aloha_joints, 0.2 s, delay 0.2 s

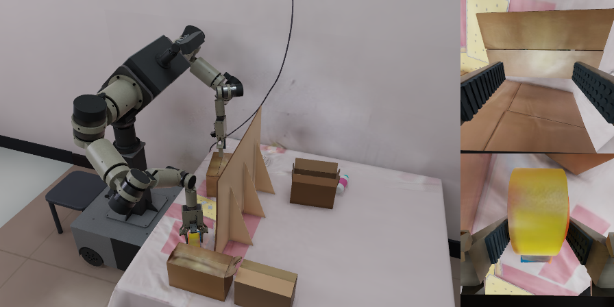R joints -150 -60 -29 99 68 -57 -38, 341 -348 75, 0 0 -100, -89 -46 0, 54. L joints -16 96 135 81 -43 -118 -71, 288 124 205, 7 -7 -100, -20 98 -8, 71. Camera 886 -1413 1325, -28 78 -56, 94 34 0
[-0.278, 1.681, 2.364, 1.413, -0.748, -2.068, -1.232, 0.94, -2.612, -1.048, -0.512, 1.724, 1.181, -0.991, -0.667, 0.71]

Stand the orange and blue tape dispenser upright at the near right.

[-0.278, 1.681, 2.364, 1.413, -0.748, -2.068, -1.232, 0.92, -2.606, -1.045, -0.506, 1.745, 1.177, -1.006, -0.653, 0.47]
